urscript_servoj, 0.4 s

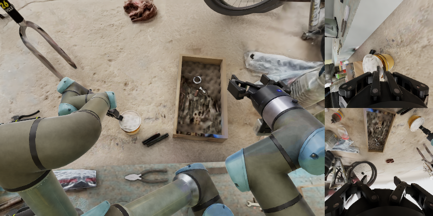R joints 22 -138 120 -101 -39 -50, 402 -252 618, 83 2 -56, 1 100 6, 87. L joints 97 -57 110 -120 -127 40, 474 202 126, -24 -63 -74, 33 67 -67, 13. Camera 102 27 1140, 38 -4 -92, -6 -100 3
servoj([0.3902, -2.4125, 2.0988, -1.7623, -0.6820, -0.8752]) # right
rq_move(0) # right
servoj([1.6898, -1.0034, 1.9238, -2.1014, -2.2217, 0.6952]) # left
rq_move(218) # left

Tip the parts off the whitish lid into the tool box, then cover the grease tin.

servoj([1.6897, -0.9995, 1.9239, -2.1051, -2.2217, 0.6951]) # left
rq_move(254) # left
